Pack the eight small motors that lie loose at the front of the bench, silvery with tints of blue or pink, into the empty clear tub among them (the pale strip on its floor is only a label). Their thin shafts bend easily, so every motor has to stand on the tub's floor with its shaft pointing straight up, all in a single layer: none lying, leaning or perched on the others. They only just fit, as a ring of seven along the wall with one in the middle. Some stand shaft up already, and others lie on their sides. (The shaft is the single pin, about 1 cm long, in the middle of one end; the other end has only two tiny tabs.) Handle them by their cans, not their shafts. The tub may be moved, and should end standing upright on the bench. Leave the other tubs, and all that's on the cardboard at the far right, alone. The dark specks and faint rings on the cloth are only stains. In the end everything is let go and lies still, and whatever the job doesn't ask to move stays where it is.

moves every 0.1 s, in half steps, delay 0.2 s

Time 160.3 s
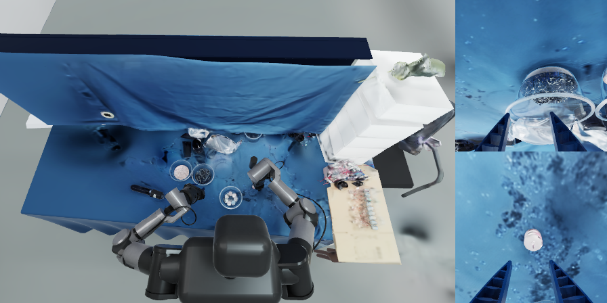C567 R543825332500600501532501405039e581748281 L463815328521588543410499544039e400751250

hold
R496498501
hold
hold
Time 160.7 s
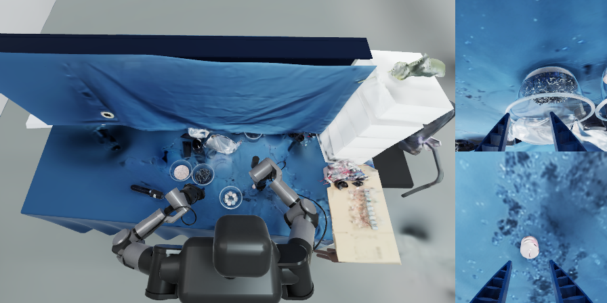C567 R544826331500600500531500405039e581748280 L463815328521588543410499544039e400751250

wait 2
R500512500
R500524500
R502522499
R502524496
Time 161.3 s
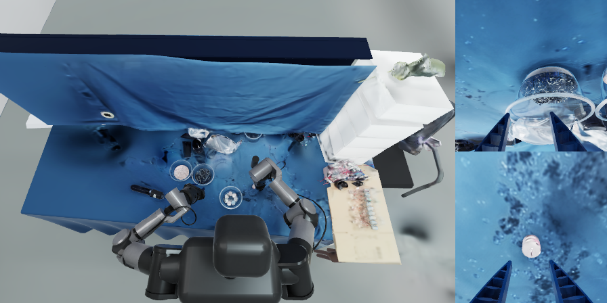C567 R543827332500600500531501405039e581748280 L463815328521588543410499544039e400751250

R502528499
R500532497
R500524497
R500516497
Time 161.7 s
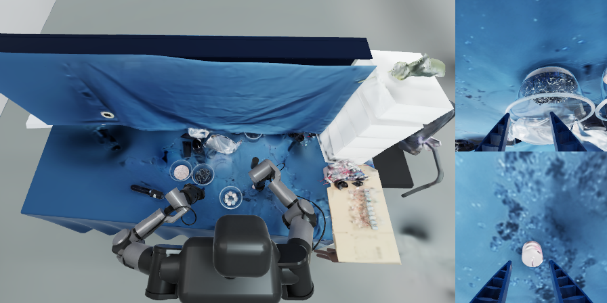C567 R543832332500600501531501405039e579750280 L463815328521588543410499544039e400751250

R502516499
R500512497500500500475
R502506496500500500475
R502502499500500500486
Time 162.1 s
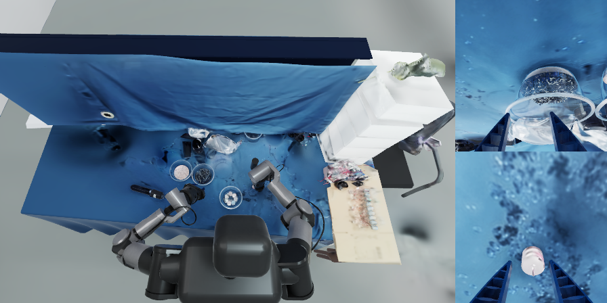C567 R543835332500600500530501405039e578750280 L463815328521588543410499544039e400751250

R502502499500500500492
R502502499500500500492
R502502499500500500492
R502474499
R502446499
R469430499501492502490
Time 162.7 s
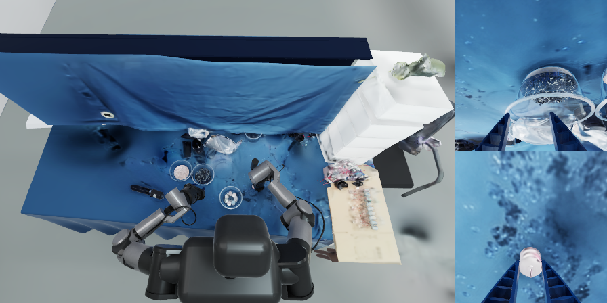C567 R543835331499600500531500405023e578750280 L463815328521588543410499544039e400751250

R435426494502482503490
R420426490504478505490
R420428488502478503490
R452456493503486500490e493474523
